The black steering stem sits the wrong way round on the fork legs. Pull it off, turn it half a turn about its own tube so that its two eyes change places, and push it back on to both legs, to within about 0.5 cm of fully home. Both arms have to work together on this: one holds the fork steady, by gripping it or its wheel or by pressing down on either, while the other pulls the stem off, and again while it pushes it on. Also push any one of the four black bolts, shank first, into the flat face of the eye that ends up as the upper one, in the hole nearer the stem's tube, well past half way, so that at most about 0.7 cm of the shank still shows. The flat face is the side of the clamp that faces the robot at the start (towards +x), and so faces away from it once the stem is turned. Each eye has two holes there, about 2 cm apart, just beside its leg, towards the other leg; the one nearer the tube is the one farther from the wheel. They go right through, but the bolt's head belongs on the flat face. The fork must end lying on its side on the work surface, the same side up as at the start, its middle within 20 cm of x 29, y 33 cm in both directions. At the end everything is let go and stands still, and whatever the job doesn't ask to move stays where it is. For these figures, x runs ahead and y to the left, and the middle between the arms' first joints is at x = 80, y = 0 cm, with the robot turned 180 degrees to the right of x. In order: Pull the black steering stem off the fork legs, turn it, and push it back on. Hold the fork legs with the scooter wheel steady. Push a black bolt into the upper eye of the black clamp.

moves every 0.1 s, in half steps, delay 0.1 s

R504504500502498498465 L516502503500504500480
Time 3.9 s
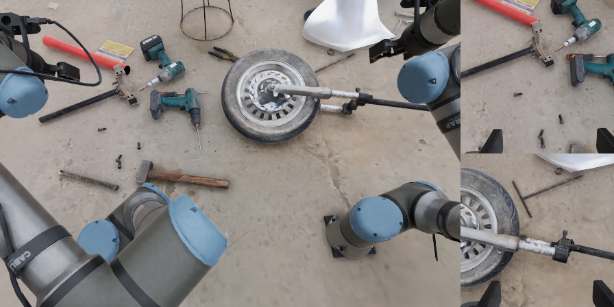C561 R609636395498589546600498508088 L391634377496588548600500508087

R508510501502494496465 L533506509500510500480
R520524502507486491466 L577512519502522498481
R530532503509480487483 L606518526502530498500
R544548504516472481500 L641522535502540498500
R550554507518468478500 L651524538502544498500
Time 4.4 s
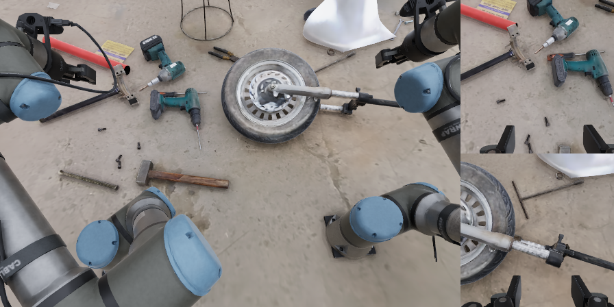C561 R613640395499586551598491517052 L405636381504587549600499493067

R556564505520464476500 L659526539502546498500
R556564505521462474500 L659528539502546496500
R558566505521462474500 L661526539502546498500
R558564507521462474500 L659528539502546498500
R558564505521462474500 L661526539502546498500
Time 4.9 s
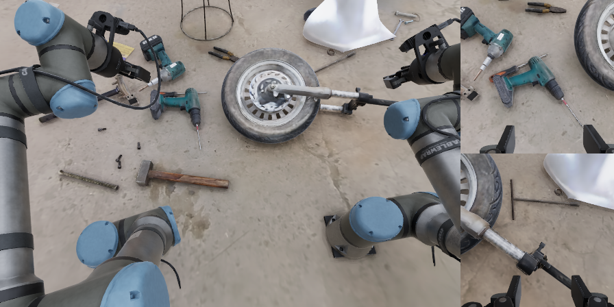C561 R625654397499577564586468540052 L441642390523586545591498458067

R558566505519462474500 L659524541502546496500
R556566505519462474500 L661524541502546496500
R558566507519462474500 L661524539502546498500
R556568505521460474500 L661524539502546498500
R556568505521460474500 L661524539502548498500
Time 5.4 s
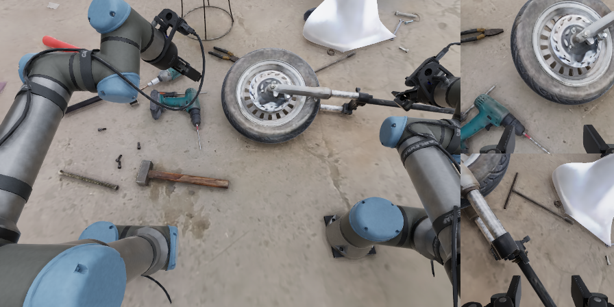C561 R638668398493567574562445556052 L477648398539585535570497429067

R556568505520462476500 L659526539502548496500
R558566505521462474500 L659524539502546496500
R556572507521462474500 L659524539502546496500
R553576509521462474500 L661524539502546498500
R545584518516466479500 L661526537502546498500
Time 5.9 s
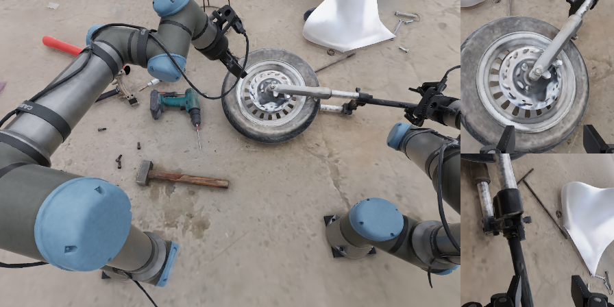C561 R650684400482557580530426559052 L513654407551583520540497408067

R538584528516472481500 L659526537502546498500
R517582536509482489500 L659526537502546496500
R502578538505492492500 L659528539502548498500
R492562537 L657536535502544498500
R491552533 L656544533502542498500
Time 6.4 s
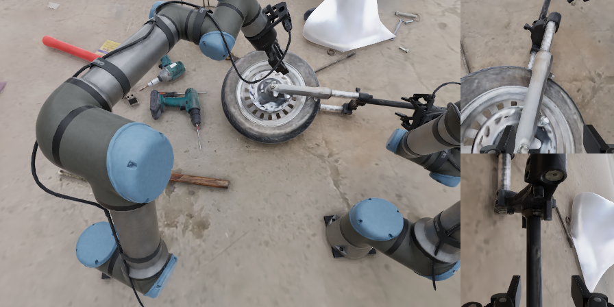C561 R655702406475552581512418556052 L549660416557582502505499400067

R494532522 L641572519502530498500
R495522516 L625590512502522498500
R499510508 L593602499500510500500
R499506506 L571592497
L543568494
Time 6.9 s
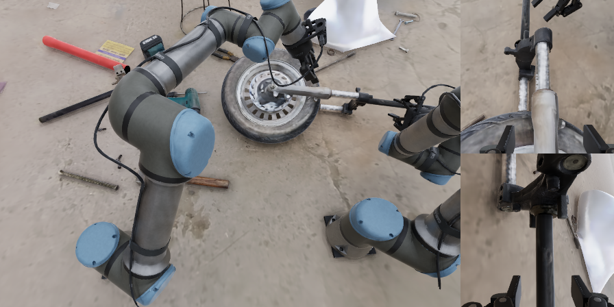C561 R654708410475552581512418556052 L577677419557582491485500401067

L529548495
L512524497
L506512499
hold
hold
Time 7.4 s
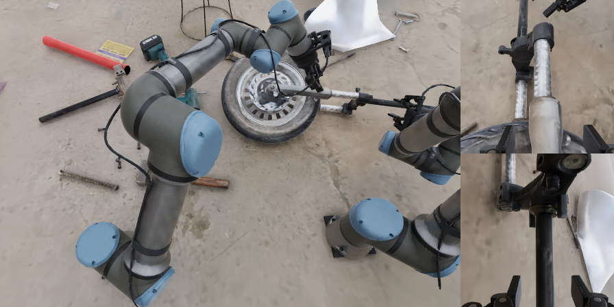C561 R654708410475552581512418556052 L582685418557582491485500401067

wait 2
R497506510 L508512501
R492514521 L514524499
R489522535 L526538496
R486528543 L530544497
R486528545 L533546495
R486526541502498500500 L528542497
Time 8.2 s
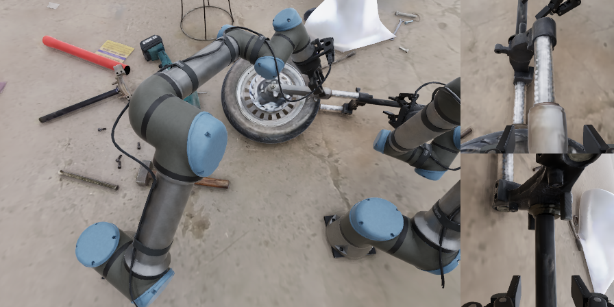C561 R652712417475552581512418556052 L586692418557582491485500401067

R491520531 L522532496
R494516526 L518526498
R495508514 L510512499
R497502506 L506506501
hold
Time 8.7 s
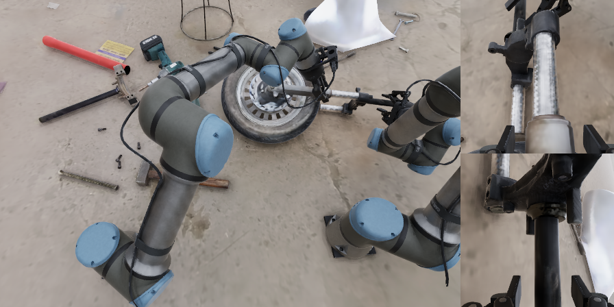C561 R650716423474552582512418556052 L590698417557582491485500401067

hold
hold
hold
R500500500500500500460 L500500500500500498460
R500500500500500500460 L500500500500500498460
R500500500500500500460 L500500498500500498460
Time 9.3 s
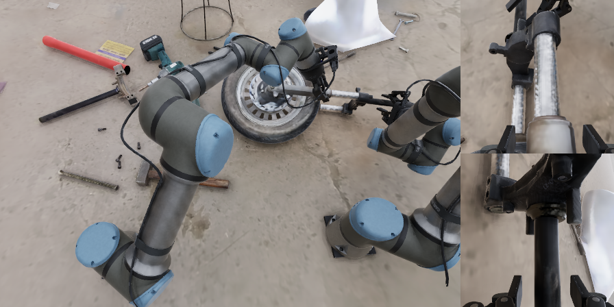C561 R650716423474552582512418556042 L591698417557582491485500401058

R500500500500500500467 L498498500500500500460
R500500500500500500475 L498498500500500500460
R500500500500500500475 L498498500500500500460
R500500500500500500475 L498498500500500500460
hold
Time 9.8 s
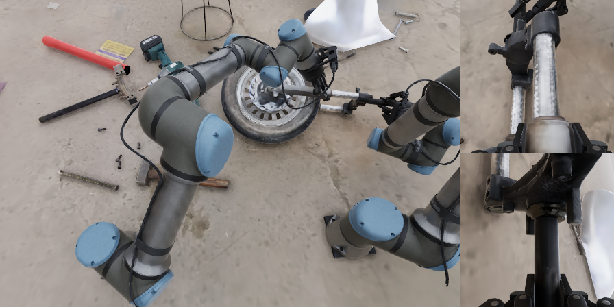C561 R650716423474552582512418556025 L591698417557582491485500401046

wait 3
R514500497
R529500495
R549500493
R500500500500500500490 L500500500
R500500500500500500490
R457498506
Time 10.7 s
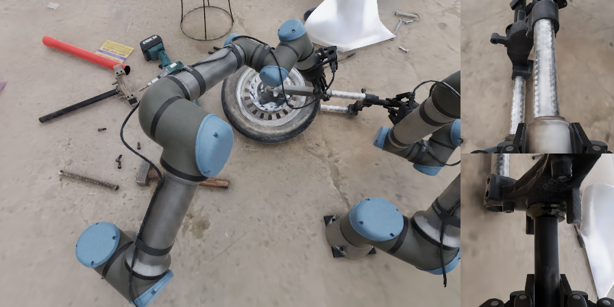C561 R654716422473552581512418556025 L591698417557582491485500401046

R477500506 L498500498
R443498511 L498500498
R467500505
R476500502
R486500501
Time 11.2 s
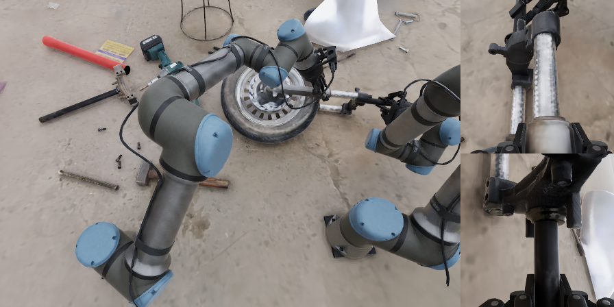C561 R649716423475552582512418556025 L590698417557582491485500401046

R476500504
R486500501
R473500506
R472500503
R461500506
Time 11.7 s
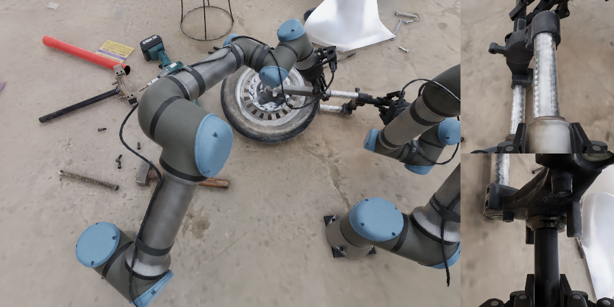C561 R647716423474552582512418556025 L590698417557582491485500401046

R476500504
R478502504
R475500506
R492500501
R489502505
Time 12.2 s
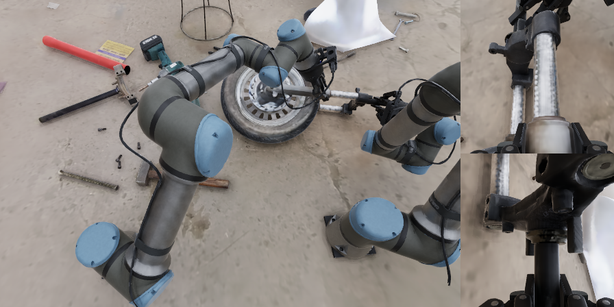C561 R644715423474552582512418556025 L590698417557582491485500401046

R494502501
R494500499 L504498498
R494500499 L504498498
R494500499 L504498498
R494500499500498502514
R494500499500498502508 L504500498
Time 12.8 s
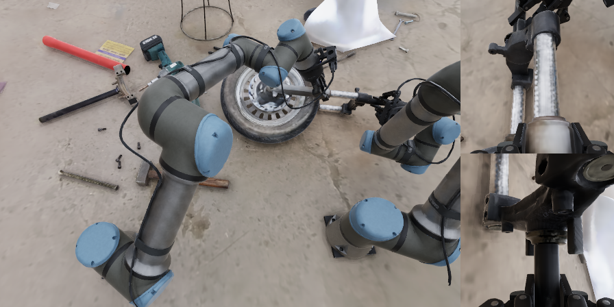C561 R643716424474552582512418556025 L590698417557582491485500401046

R494500501500498500508
L504498498
R512502499 L504498498
R526502496500500502500 L504498498
R537502495 L504498498
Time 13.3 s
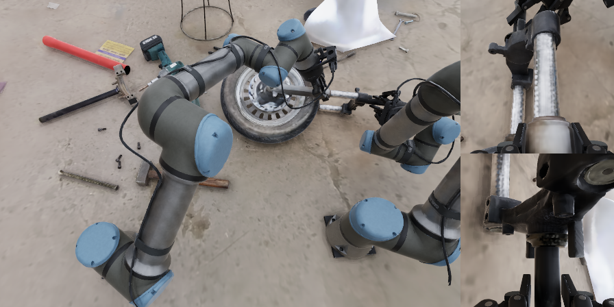C561 R644716423473552581512418556033 L590698417557582491485500401046

R536504497 L504500498
R522504498 L504498498
R510504499 L504498498
R500502500 L504498498
L504498498
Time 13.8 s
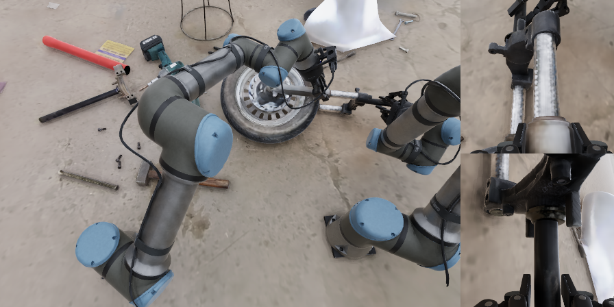C561 R649716423473552581512418556033 L590698417557582491485500401046

L504500498
L504500498
L504498498
L504498498
L504498498
L504498498
L504500498
L504498498
L504498498
R500500500500498500467 L504498498
R502498500500498500467 L504498498
R502498502500498500469 L504498498
R502498500500500500475
R502496500500502498475
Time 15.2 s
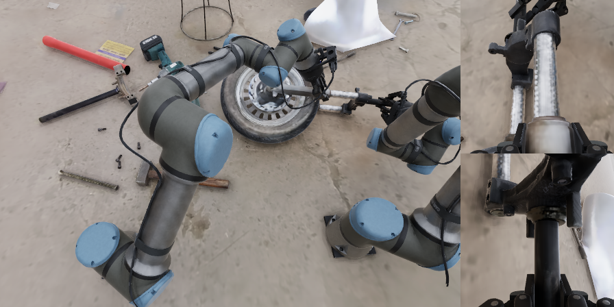C561 R649716423472552581512418556025 L590698417557582491485500401046

R502494498498502496475
R502492498
R502492498499500494490
R506494501
R510494499
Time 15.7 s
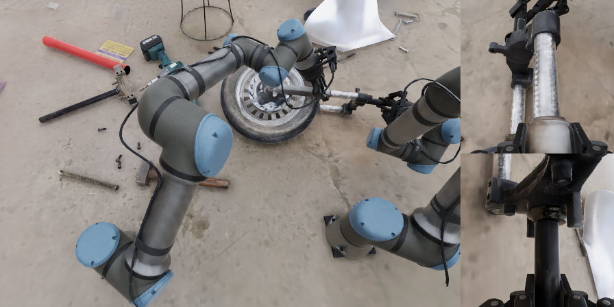C561 R649716423474554580510419558025 L590698417557582491485500401046

R516496499
R522494498
R524494500
R526494498
R530494499
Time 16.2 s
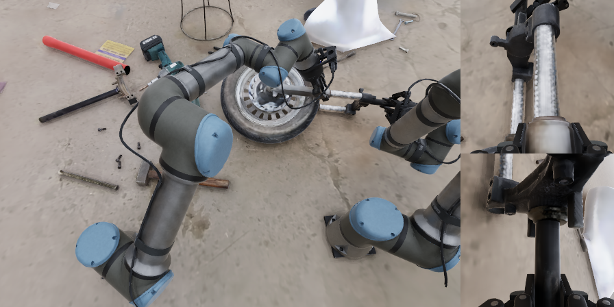C561 R653716422475554580510419558025 L590698417557582491485500401046

R532496497
R538496498
R539496496
R537494495
R530494497
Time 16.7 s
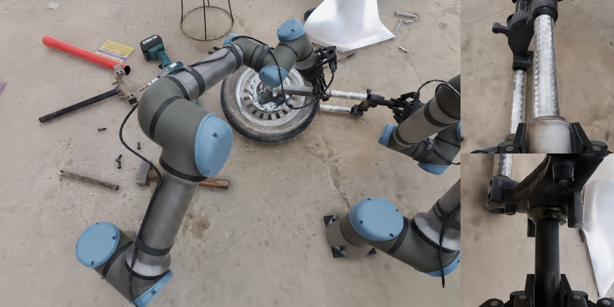C561 R661716421475554580510419558025 L590698417557582491485500401046

R522494500
R516496499
R506496501
R504496500
R500494502
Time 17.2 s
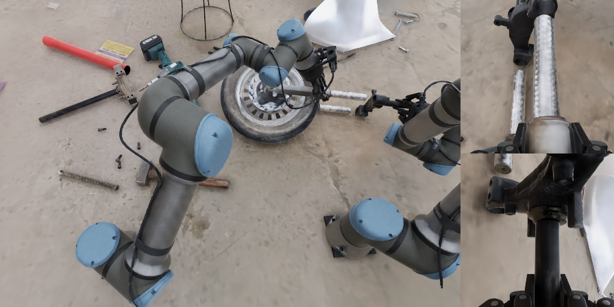C561 R665716420475554580510419558025 L590698417557582491485500401046

R500494502
R500494502
R500494502
R500494502
R502496502
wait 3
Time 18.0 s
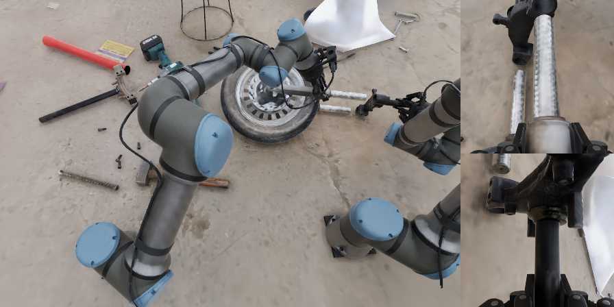C561 R665715421475554581509418557025 L590698417557582491485500401046

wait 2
R502498498492500503490
R506496497482498504490
R511494495461498506490
R513494493447496509490
R509498493437496512490
R505504492437496512490
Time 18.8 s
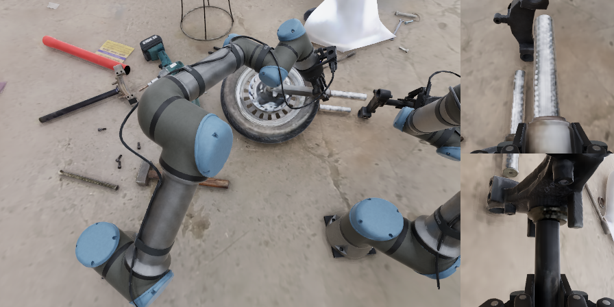C561 R667715419470571564512437576025 L590698417557582491485500401046

R501514492435496512490
R497518494435494510490
R495528493435494512490
R491536493435494512490
R491544493435496512490
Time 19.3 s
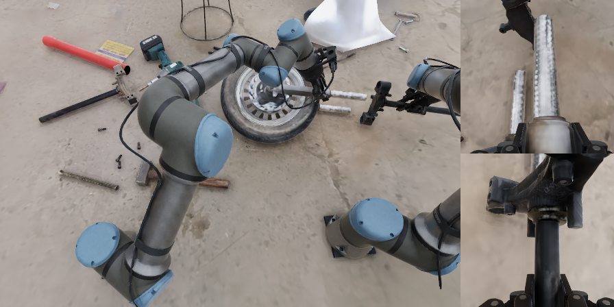C561 R667719417461590520513484598025 L590698417557582491485500401046

R488546495437496512490
R490546495445496511490
R490544495451496509490
R494534495465498505490
R494526495476498504490
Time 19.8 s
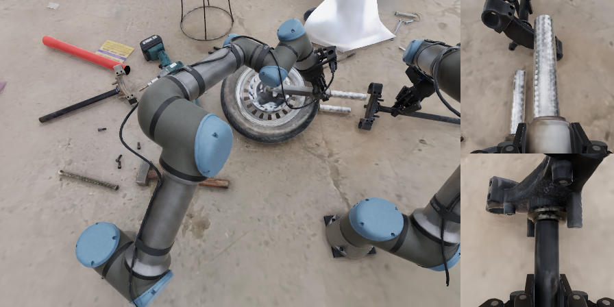C561 R665727416454587482510525596025 L590698417557582491485500401046

R496514496490500501490
R498508498
hold
hold
hold
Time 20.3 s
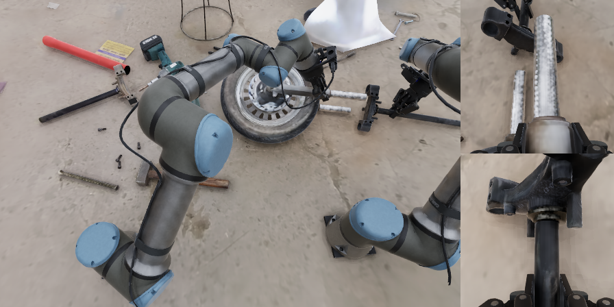C561 R664730416453584474509534594025 L590698417557582491485500401046

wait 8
R498500500500500500519
R498500500500500500519
R500500502500500500519
R500498502500500500511
R502500502508500501500
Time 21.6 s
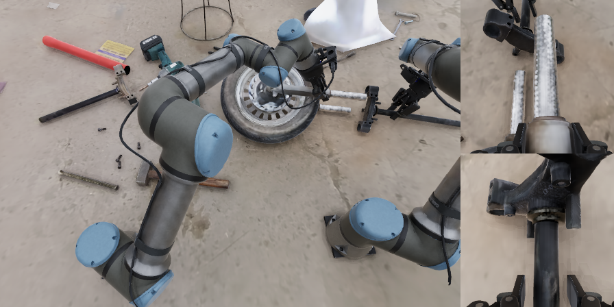C561 R664730416453584473509535593044 L590698417557582491485500401046

R502502502516502501500
R502500502534504501500
R504498504546506500500
R504498504556506499500
R503498506558506499500
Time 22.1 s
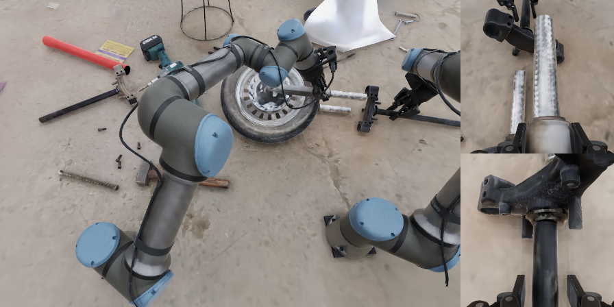C561 R664731417452587493511514598044 L590698417557582491485500401046

R504498504560506502500
R503496506560506502500
R504498504552506501500
R502496504546504500500
R502498502532504501500
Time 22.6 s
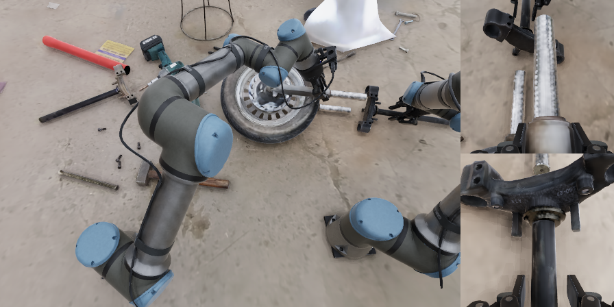C561 R665730418452581534516470594044 L590698417557582491485500401046

R502500500522502500500
R502502498508502499500
hold
hold
hold
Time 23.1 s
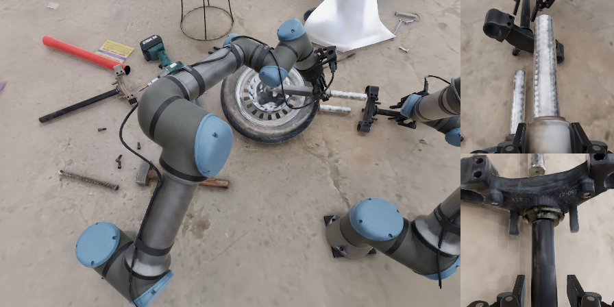C561 R665730418453576545517458589044 L590698417557582491485500401046

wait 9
R500500500500500500460
R500500500500500500460
R500500500500500500460
R500500502500500500475
R500500502500500502475
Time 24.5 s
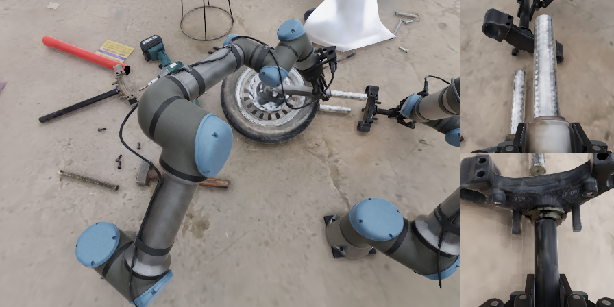C561 R665730418453576545517458589025 L590698417557582491485500401046

R500500502500500502475
hold
hold
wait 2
R498494498492498499490
R498488496486498501490
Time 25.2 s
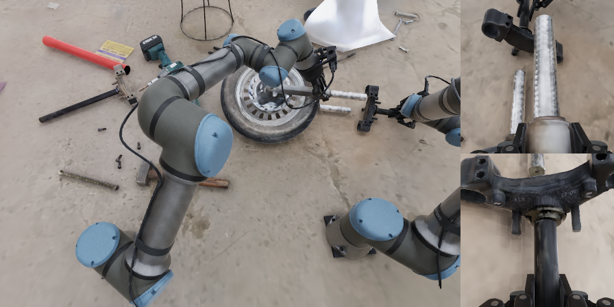C561 R665730418452576545518458589025 L590698417557582491485500401046

R495478489466498503490
R495470489453498506490
R493466489441498507490
R493470487441496507490
R493472487439496506490
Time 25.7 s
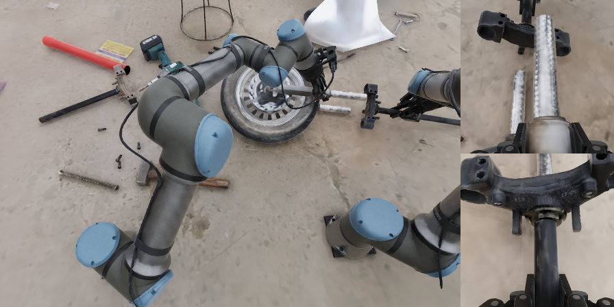C561 R664726415449584517517490598025 L590698417557582491485500401046

R493474485439496506490
R493476485439498506490
R493478485439498508490
R493480485437498508490
R493480487437496508490
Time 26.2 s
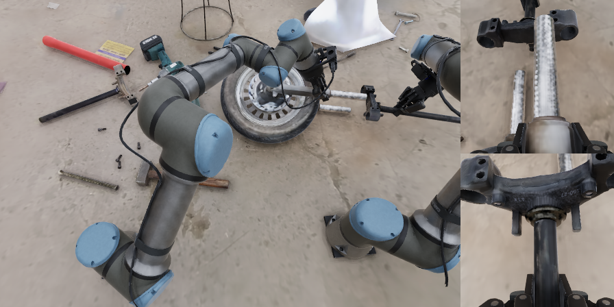C561 R662721412444579475513538591025 L590698417557582491485500401046

R491484485437496506490
R491484485439496506490
R492486483439498506490
R493484485439498506490
R493488485437498508490
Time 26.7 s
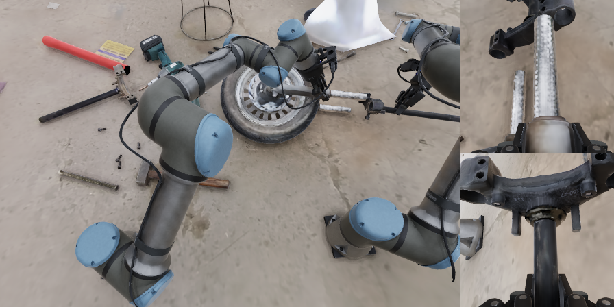C561 R661717409441554440508578563025 L590698417557582491485500401046

R493488485437496508490
R493492487443496507490
R495494489449496505490
R497498492466498503490
R497502494476498504490
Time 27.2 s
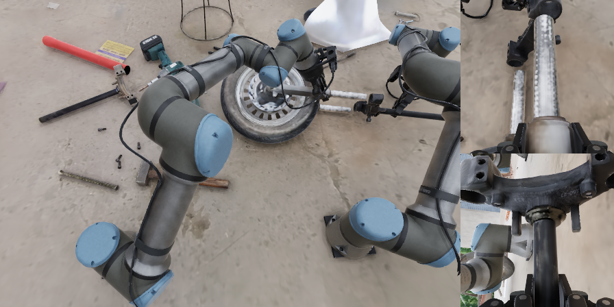C561 R660716406440523423503596526025 L590698417557582491485500401046

R498500496490500501490
hold
R500496500
R500494498
R500494498
R500494498
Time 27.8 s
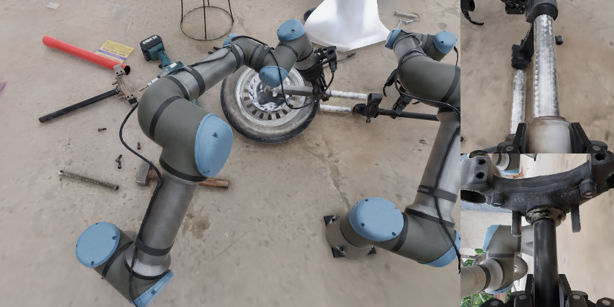C561 R659717405440514421502599516025 L590698417557582491485500401046

hold
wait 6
R492504503498500500490
R486506505496500500490
R477506506
R475506506
